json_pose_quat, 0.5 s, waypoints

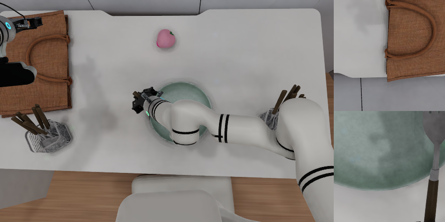R 357 130 86, 40 47 -79, -75 67 2, 13. L 506 389 303, 58 20 -79, -11 98 17, 61. Camera 158 -9 889, 18 6 -98, -1 -100 -6
{"right": {"position": [0.357, 0.130, 0.086], "rotation": [0.291, -0.384, 0.865, 0.141], "gripper": 0.013}, "left": {"position": [0.506, 0.389, 0.303], "rotation": [0.311, -0.028, 0.945, 0.098], "gripper": 0.061}}

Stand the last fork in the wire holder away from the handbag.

{"right": {"position": [0.361, 0.127, 0.107], "rotation": [0.297, -0.392, 0.860, 0.135], "gripper": 0.000}, "left": {"rotation": [0.310, -0.028, 0.945, 0.098], "gripper": 0.062}}
